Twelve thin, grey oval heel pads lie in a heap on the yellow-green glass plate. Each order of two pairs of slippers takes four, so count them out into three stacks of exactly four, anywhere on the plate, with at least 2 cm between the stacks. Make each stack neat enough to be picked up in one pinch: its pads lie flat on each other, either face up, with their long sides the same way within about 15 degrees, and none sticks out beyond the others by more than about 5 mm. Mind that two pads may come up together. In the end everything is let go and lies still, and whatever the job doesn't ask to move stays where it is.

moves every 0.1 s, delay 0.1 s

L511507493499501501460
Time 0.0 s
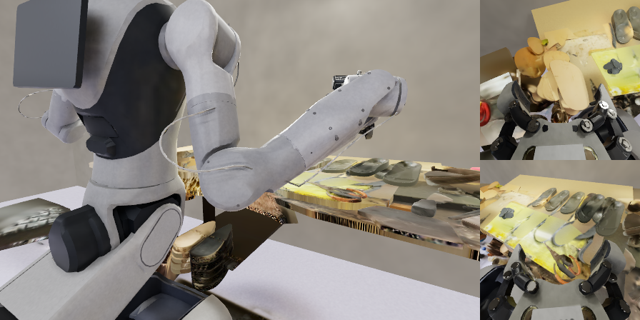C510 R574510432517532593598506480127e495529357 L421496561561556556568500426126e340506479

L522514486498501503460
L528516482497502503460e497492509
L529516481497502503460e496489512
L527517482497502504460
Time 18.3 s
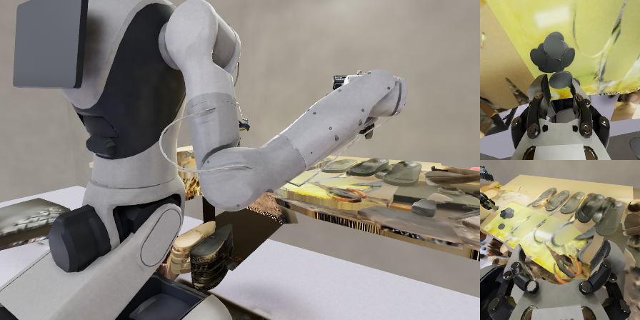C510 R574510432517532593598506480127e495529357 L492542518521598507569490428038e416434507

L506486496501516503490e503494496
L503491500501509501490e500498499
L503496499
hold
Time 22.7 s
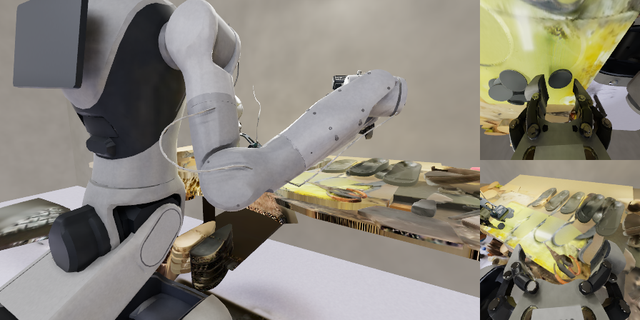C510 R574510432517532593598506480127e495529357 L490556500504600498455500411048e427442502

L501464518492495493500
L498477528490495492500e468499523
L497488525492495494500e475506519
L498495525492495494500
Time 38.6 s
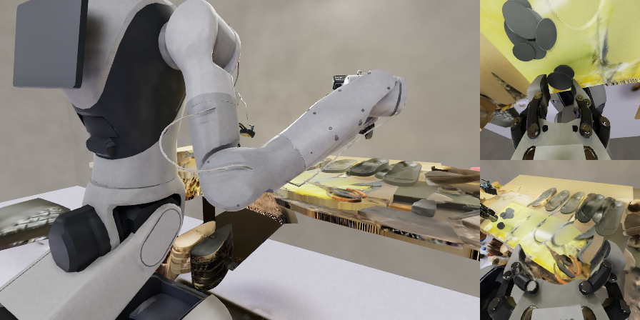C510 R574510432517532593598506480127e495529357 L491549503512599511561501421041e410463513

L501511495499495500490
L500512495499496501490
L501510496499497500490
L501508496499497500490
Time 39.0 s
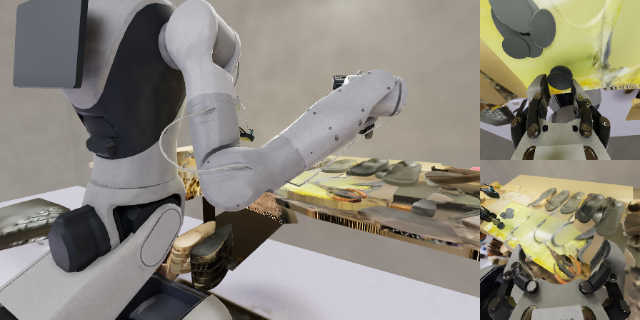C510 R574510432517532593598506480127e495529357 L491553501511599510567500426041e411467512

L500507496
L501507497499498500490
L501505498
L500505498
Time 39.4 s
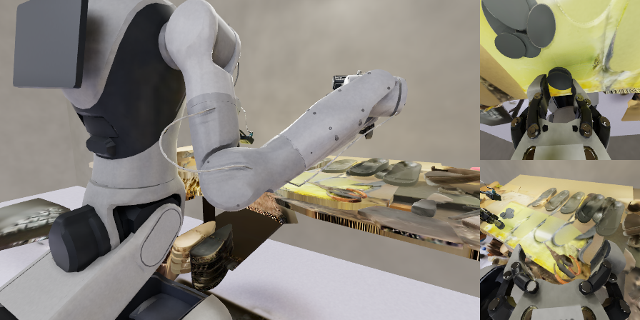C510 R574510432517532593598506480127e495529357 L491555501510599509569500428041e411469512

L501505498
L501504498
L501502498e503496499
L500501498e502496500
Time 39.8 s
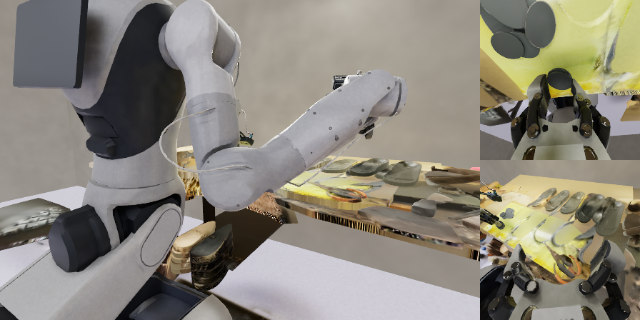C510 R574510432517532593598506480127e495529357 L491556500510599508570499428041e412470511

hold
hold
hold
hold
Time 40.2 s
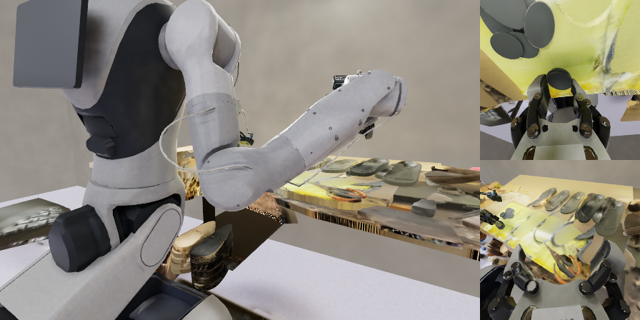C510 R574510432517532593598506480127e495529357 L491556501511599509569499428041e412469511

hold
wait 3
L501500500500500500514
L501500500500500500509
L500500500500500500505
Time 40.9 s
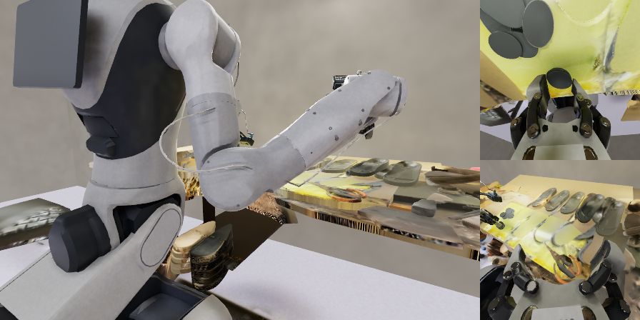C510 R574510432517532593598506480127e495529357 L491556500510599509569499428049e412469511

hold
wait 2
L500487502501504500500
L500474503502509500500
L501474509504514500500
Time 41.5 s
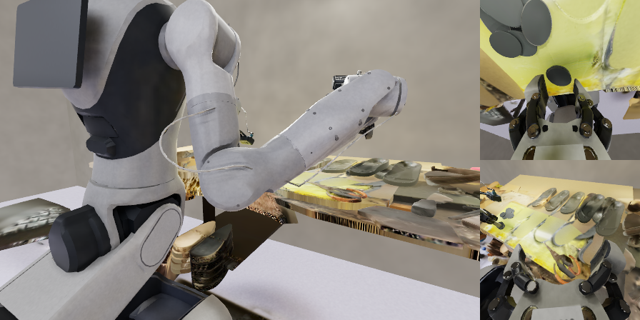C510 R574510432517532593598506480127e495529357 L491552500511599509564500423049e412465512

L499482512505517500500
L498488515505518500500
L498491518505518500500
L497495519505517500500
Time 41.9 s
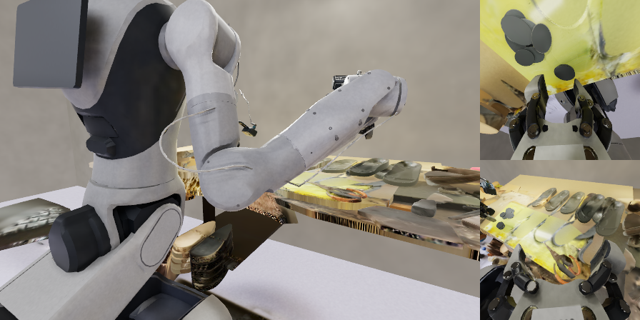C510 R574510432517532593598506480127e495529357 L491546504514598511544504410049e411458513

L497497519504517501500
L497498519504517501500
L497498521505517500500
L497499521505517500500
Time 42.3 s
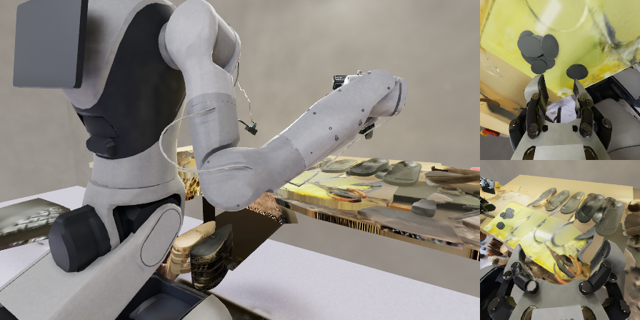C510 R574510432517532593598506480127e495529357 L490545511516598513518510402049e409454515

L498499519504517500500
L499498518504516500500
L498498517504513500500
L498498513503510500500e493502503
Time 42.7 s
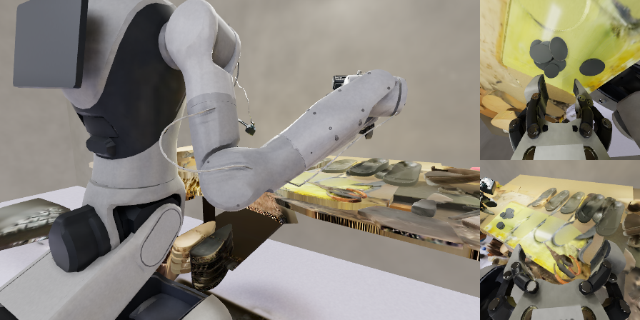C510 R574510432517532593598506480127e495529357 L490545518520597514491516402049e406452516

L499499508501505500500e495505502
L500500505500503500500
L500499507501505500500
L500499508502506500500
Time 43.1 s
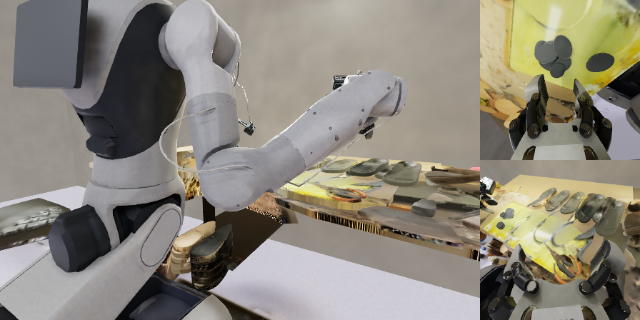C510 R574510432517532593598506480127e495529357 L490545521521597514482518403049e405452516

L499499509502506500500
L499499508502506500500
L499499508502505500500
L500499505
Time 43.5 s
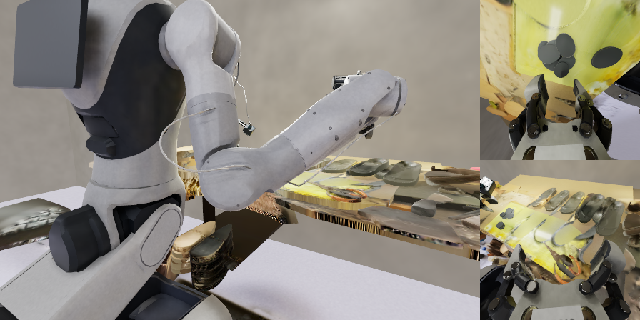C510 R574510432517532593598506480127e495529357 L489545523522597514474520405049e404451516

L500499503
L500499502
L500499502
L501499502
hold
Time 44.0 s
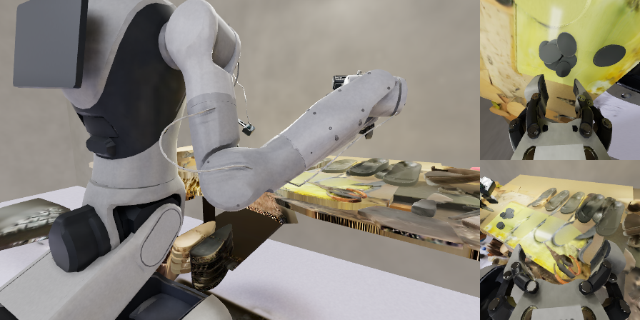C510 R574510432517532593598506480127e495529357 L489545524522597514473520406049e404451516

hold
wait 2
L499510500500500499491
L498519501500499498491
L495522500499499499495
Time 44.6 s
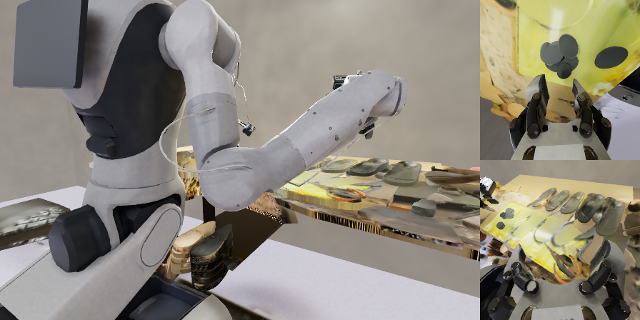C510 R574510432517532593598506480127e495529357 L490546524524596515473521406044e404452516

L496518501
L498515501
L499513500
L500511499
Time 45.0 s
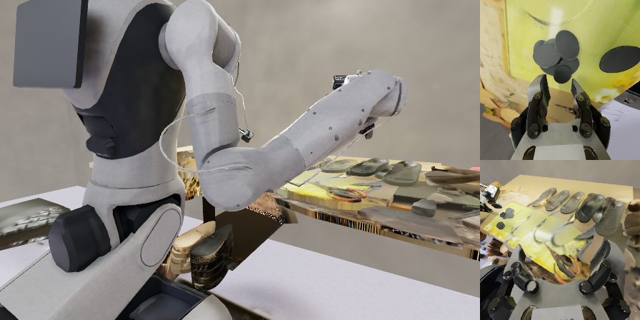C510 R574510432517532593598506480127e495529357 L489554525524596514474521406041e404456516

L500509500
L500508499
L500507499500500499500e498508500
L500505499e497507501
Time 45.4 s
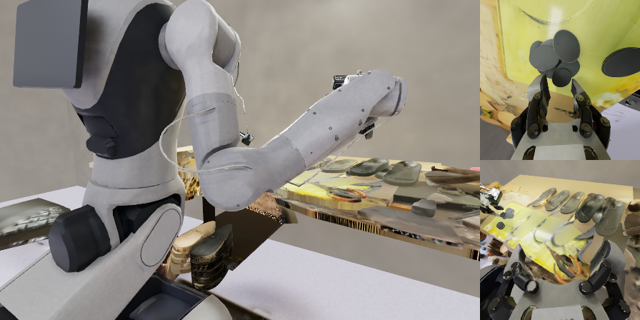C510 R574510432517532593598506480127e495529357 L489556525525596515474522406041e405458516

L500505498
L500505499
L500504500
L500502499
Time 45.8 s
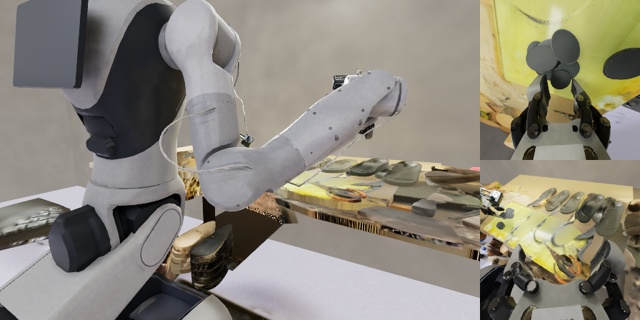C510 R574510432517532593598506480127e495529357 L489558525525596515474521406041e404459516

hold
hold
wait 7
L500501499500500500478
L500500499500500500478
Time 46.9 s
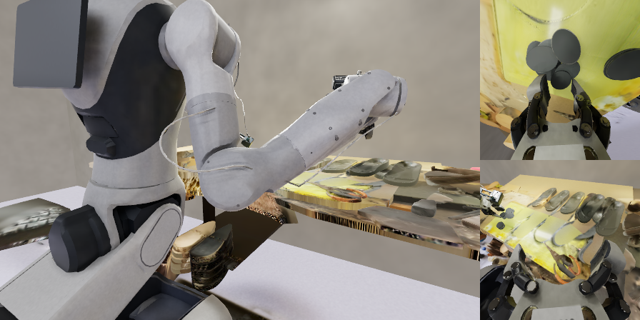C510 R574510432517532593598506480127e495529357 L489558524525596514474521406034e404460516

L500500502500500500486
L500500502500500500487
L500500502500499500487
L499494501
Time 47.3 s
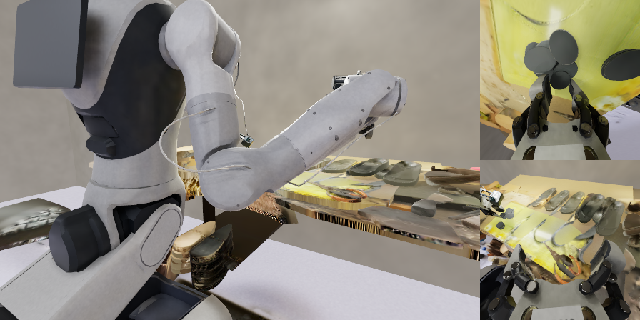C510 R574510432517532593598506480127e495529357 L489558524525596514474521406033e404459516

L499488501
L500477495499495501490
L502469490497491501490
L506470484496489501490
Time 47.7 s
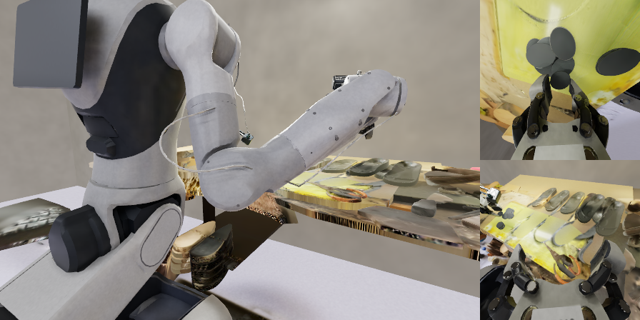C510 R574510432517532593598506480127e495529357 L488552521522597513481518404033e404457516

L506473483496487502490
L508475479496488502490
L509475479496488502490
L506484488498493501490e505501498
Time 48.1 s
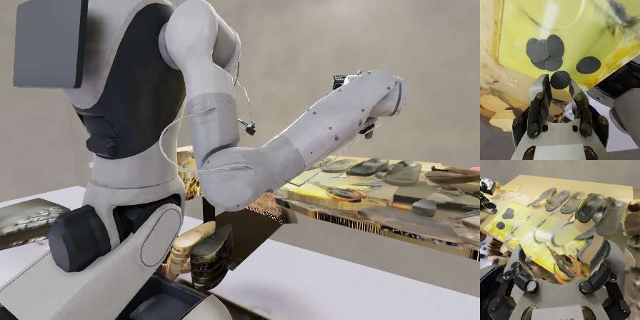C510 R574510432517532593598506480127e495529357 L490543513515598511500511401033e406454515

L504493498e500503500
hold
L500498502
L500498502
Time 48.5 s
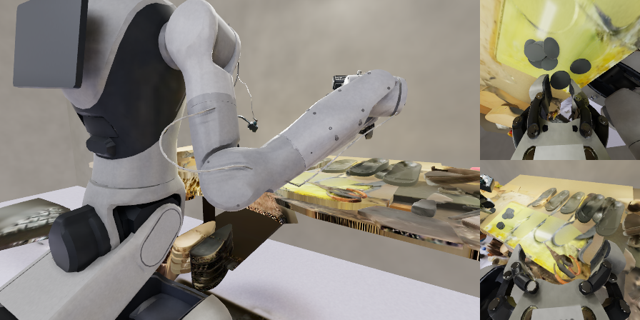C510 R574510432517532593598506480127e495529357 L491541512515598511501511401033e409455515

L500498502
L500498502
L500499501
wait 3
L512505494497493502490
L524511488494487503490
L520510488496492502490
L519511489496490503490
L525513486494486504490
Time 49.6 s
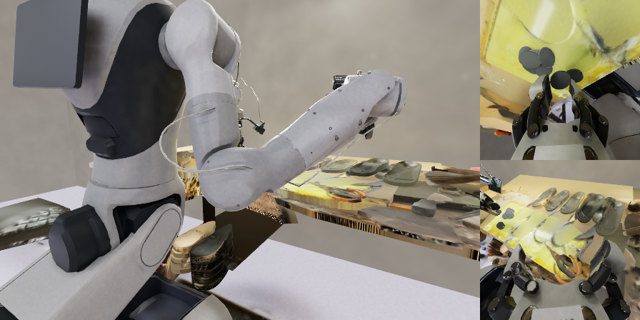C510 R574510432517532593598506480127e495529357 L498544509511599507515505401033e416458510

L520510488496491502490
L518511491497491502490
L519514490495488503490
L518513487495490502490
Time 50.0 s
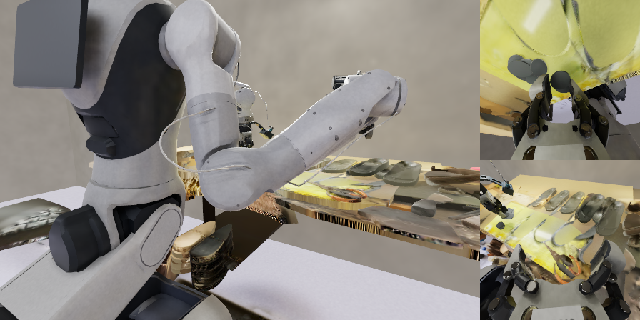C510 R574510432517532593598506480127e495529357 L507549504505600501532499405033e427464501

L510514494497493502490
L506515496498495502490
L504515495498496501490
L502513496498496501490
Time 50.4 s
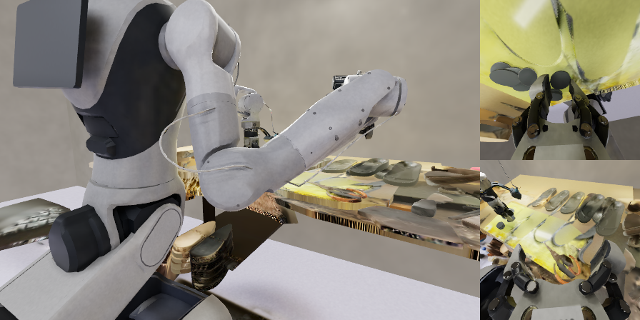C510 R574510432517532593598506480127e495529357 L510553503504600498540497408033e434468495

L502511497499497501490
L502509497
L502508497499499501490
L502507498
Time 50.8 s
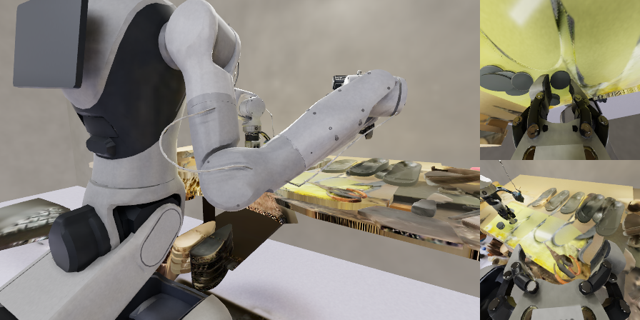C510 R574510432517532593598506480127e495529357 L511557502503600496544496410033e436471491

L501505497499499500490
L500505497
L500506498
L500505499
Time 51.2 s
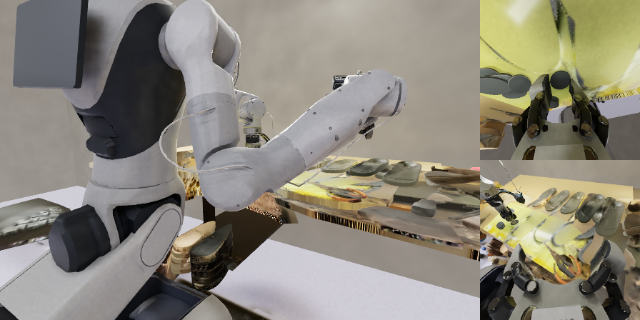C510 R574510432517532593598506480127e495529357 L511559502502600495545495411033e437472489

L501503498
L501501498
L500501498
L500501498
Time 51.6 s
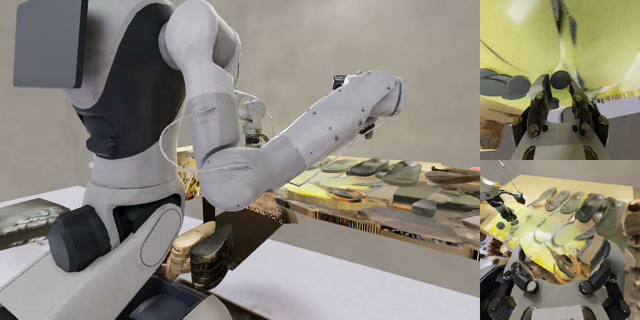C510 R574510432517532593598506480127e495529357 L511560502503600495545494411033e437473488

hold
hold
hold
L500501500500500501517
L500501500500500501517
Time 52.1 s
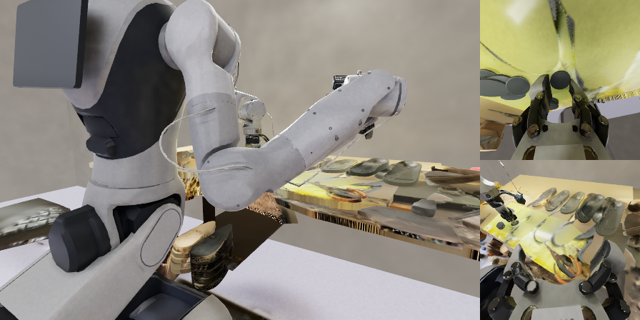C510 R574510432517532593598506480127e495529357 L511560502502600495545495411036e437473488

L500500498500500500512
hold
hold
hold
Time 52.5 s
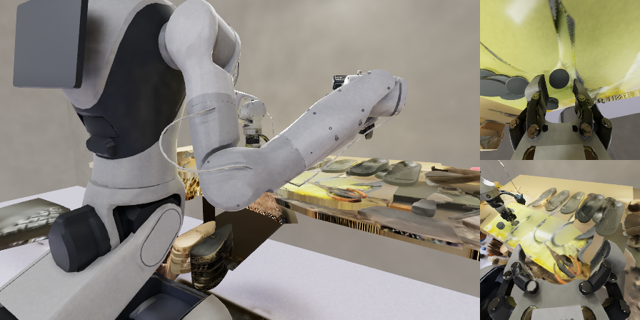C510 R574510432517532593598506480127e495529357 L511560502502600496545495411048e437473488

hold
L501487499501505501500
L500474499502510501500
L501474503505515501500
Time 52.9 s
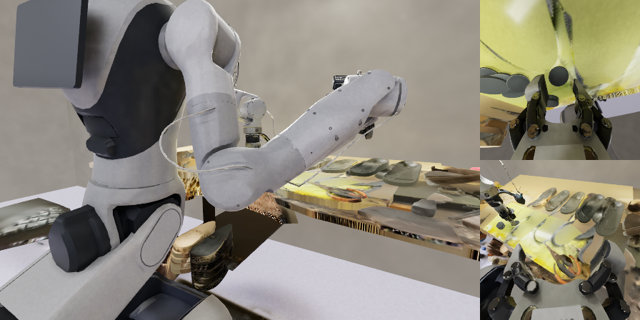C510 R574510432517532593598506480127e495529357 L511555501501600496539496408048e437471489

L499481506505518501500
L498486506505519502500
L496486509505519502500
L494489512505519502500
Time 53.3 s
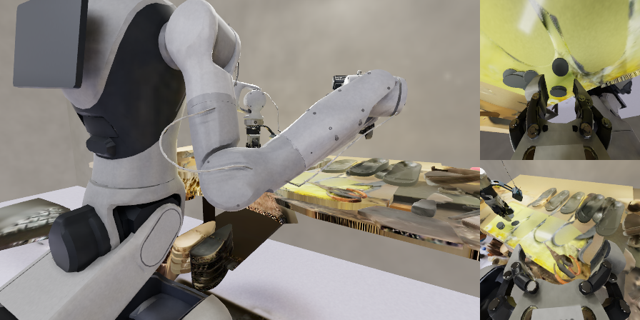C510 R574510432517532593598506480127e495529357 L511549502498600502515502401048e437466491

L493491514505518502500
L492494514505518502500
L492495514506519502500
L492497515505519502500
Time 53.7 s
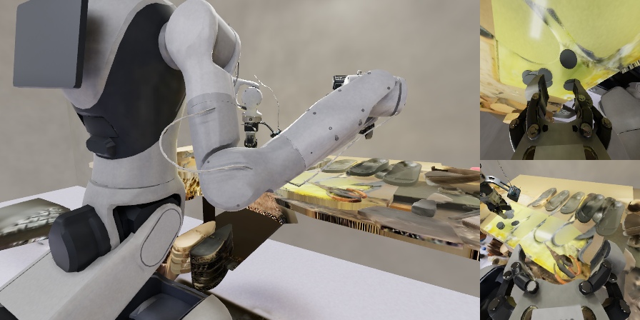C510 R574510432517532593598506480127e495529357 L508546507497600509487509401048e435462494

L492498514505518502500
L491498515505518501500
L491498514505519501500
L492498514504517502500e493486508
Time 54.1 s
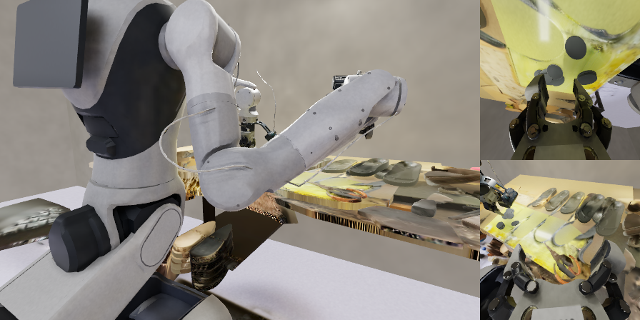C510 R574510432517532593598506480127e495529357 L505546512498599517459515410048e432459498

L493498511503514502500e496488505
L494498511504511501500
L496499506502506500500
L497499504501505501500
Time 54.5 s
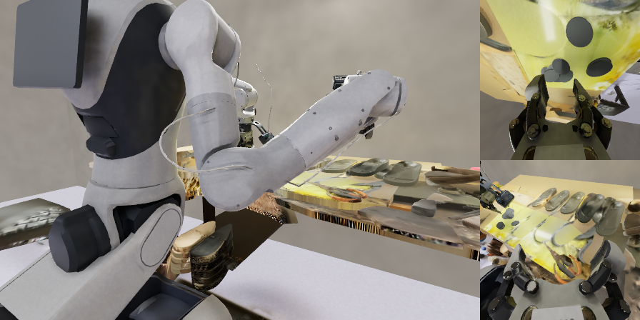C510 R574510432517532593598506480127e495529357 L503546516500598522443518420048e430455501

L497498506502507501500
L497498508503507500500
L496499507502507500500
L496499506501507501500
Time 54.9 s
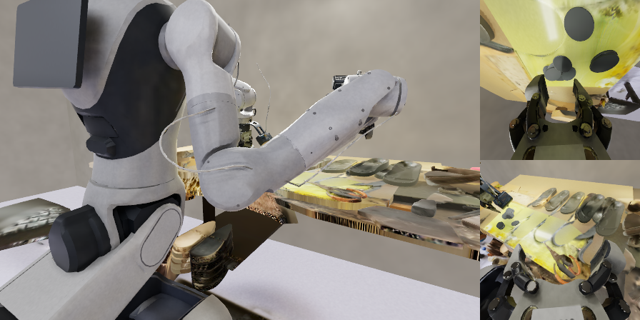C510 R574510432517532593598506480127e495529357 L502545518501597524435519426048e429453502

L498499504501504501500
L499499502
L500499501
hold
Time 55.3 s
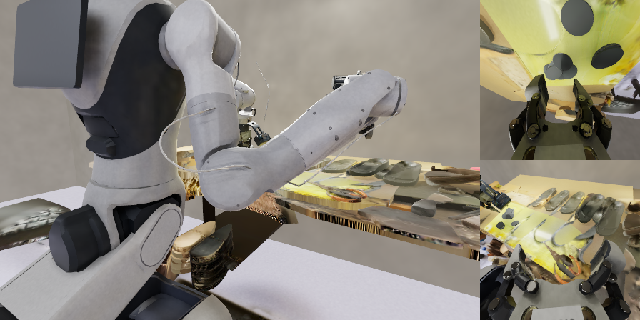C510 R574510432517532593598506480127e495529357 L501545519501597525431519430048e428453502

L500499502
L500499502
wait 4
L501511499503500501500
L502519498505500502500
L502521494503500503500
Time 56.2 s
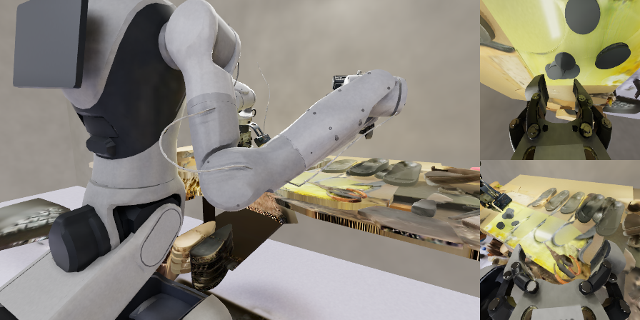C510 R574510432517532593598506480127e495529357 L502548519501596529431521431048e429454501

L501517498502500502500
L500514501502500501500
L500513499
L501510498501500501500e501513498
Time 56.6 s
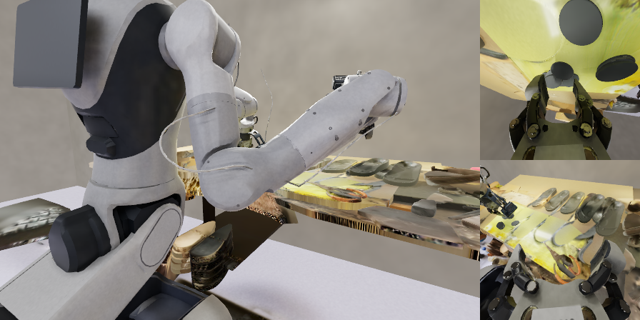C510 R574510432517532593598506480127e495529357 L502554519499595531431522431048e432459498

L501508499e500513498
L501508495
L501507497500500500500
L501505497
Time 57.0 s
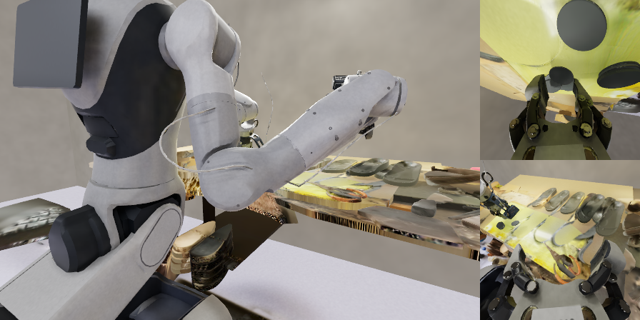C510 R574510432517532593598506480127e495529357 L502557520498595532431522431048e432462498

L501505498
L501505499
L500504498
L500502498
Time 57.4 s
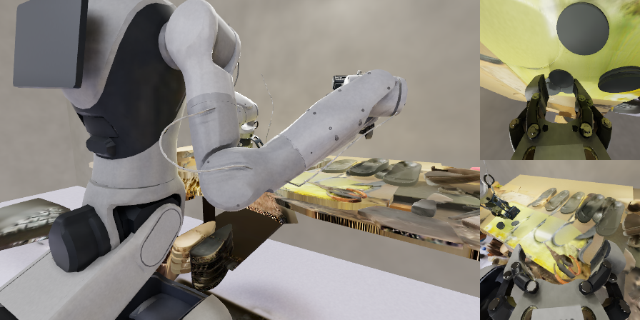C510 R574510432517532593598506480127e495529357 L502558520498594533431523431048e432464497

L500501498
L500501498
L500501498
L500501498
L500501498
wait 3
L500501499500500500480
L500501499500500500480
L500500500501500500487
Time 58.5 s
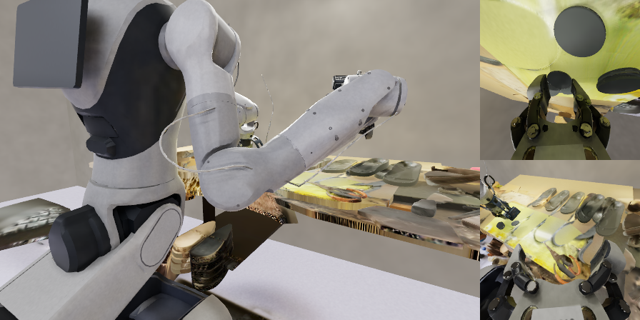C510 R574510432517532593598506480127e495529357 L502558519498595533431522431040e432464497

L500500500501500500489
L500500500500500500489
L500500500500500500489
L500494499
L500488498
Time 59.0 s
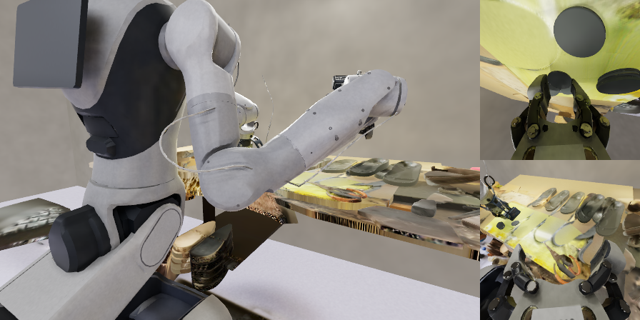C510 R574510432517532593598506480127e495529357 L502558519498594533431522432040e432463497

L498470497
L496455495
L494448494
L490449492
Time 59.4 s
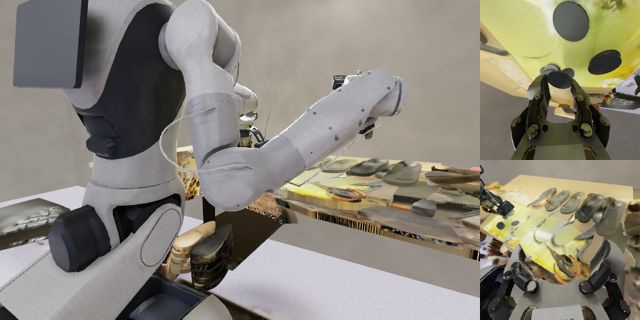C510 R574510432517532593598506480127e495529357 L500546516497594533431522431040e430456500

L494469496
L500489500
L500498501
L500498502
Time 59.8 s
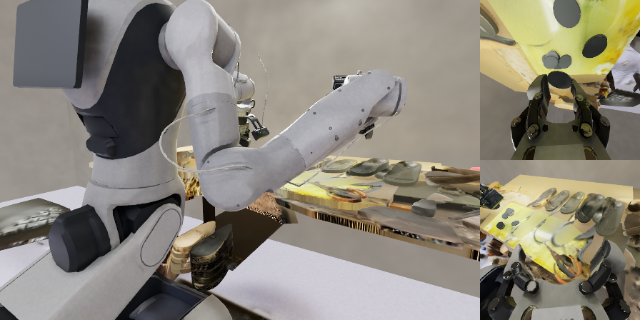C510 R574510432517532593598506480127e495529357 L498536514498594533430522432040e426449503

L499498502
L499498502
L500499502
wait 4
L509509492494500498490
L518518483488499497490
L517520481488499497490
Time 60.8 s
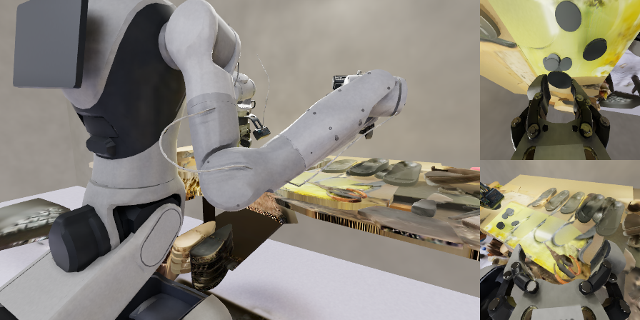C510 R574510432517532593598506480127e495529357 L500538513500596528431520430040e427450503

L518521481488499497490
L519522481487499497490
L517521482487499497490
L511520488490499497490
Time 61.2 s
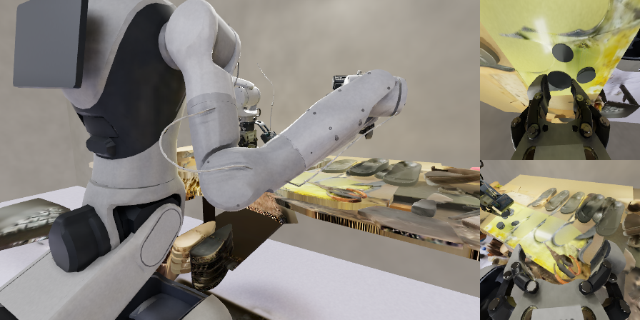C510 R574510432517532593598506480127e495529357 L508546506504599510433510426040e430458500

L506518493494499498490
L503516494495500499490
L503514494496501499490
L502512496497500500490
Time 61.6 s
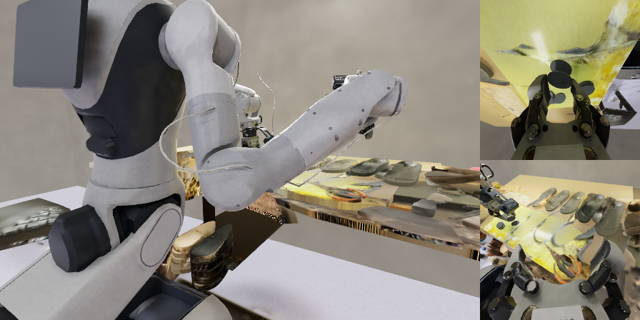C510 R574510432517532593598506480127e495529357 L511553503508600501434506425040e432464497

L502510495497500500490
L502508495
L501507496498501500490
L501507496497501500490
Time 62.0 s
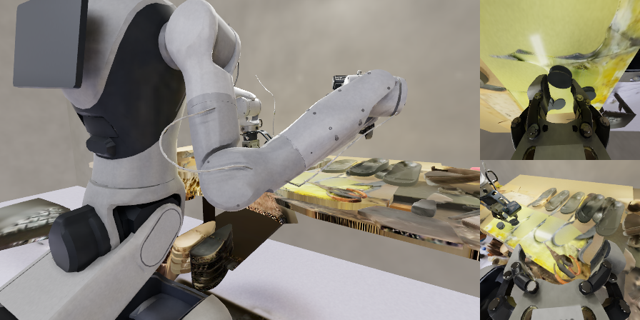C510 R574510432517532593598506480127e495529357 L512556502508600498434504425040e433466496

L500507498
L500507498
L500505497
L500502497
